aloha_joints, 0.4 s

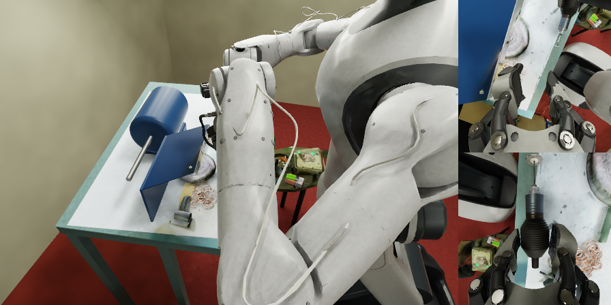R joints -25 -36 20 -109 -20 -52 62, 327 -106 44, -14 49 -86, 97 26 -1, 44. L joints 24 -42 -35 -131 15 13 -82, 326 68 173, 23 -41 -88, -86 -50 0, 32. Camera 186 579 626, 18 -71 -68, -97 -25 0
[0.411, -0.727, -0.618, -2.292, 0.254, 0.225, -1.426, 0.27, -0.439, -0.627, 0.355, -1.907, -0.355, -0.907, 1.075, 0.37]

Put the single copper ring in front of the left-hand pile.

[0.327, -0.746, -0.521, -2.274, 0.246, 0.276, -1.399, 0.26, -0.163, -0.462, 0.101, -1.904, -0.382, -1.002, 0.858, 0.00]
